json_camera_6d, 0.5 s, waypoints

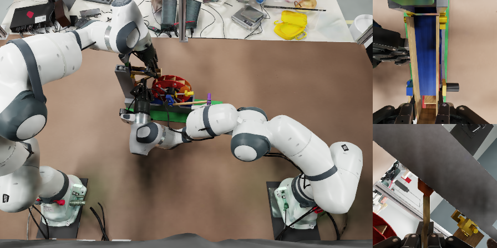R -204 -202 1080, 0 -95 30, -63 -23 -74, 9. L -138 -232 1030, 21 47 86, 9 -88 46, 31. Camera 1092, 2 -44 -90
{"right": {"position": [-0.204, -0.202, 1.080], "rotation": [-0.777, 0.194, 0.598, -0.629, -0.234, -0.741], "gripper": 0.009}, "left": {"position": [-0.138, -0.232, 1.030], "rotation": [-0.974, 0.013, 0.225, 0.094, -0.884, 0.459], "gripper": 0.031}}

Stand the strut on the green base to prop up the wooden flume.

{"right": {"position": [-0.204, -0.201, 1.080], "rotation": [-0.780, 0.195, 0.594, -0.626, -0.237, -0.743], "gripper": 0.000}, "left": {"position": [-0.140, -0.230, 1.038], "rotation": [-0.975, 0.016, 0.223, 0.091, -0.884, 0.458], "gripper": 0.000}}
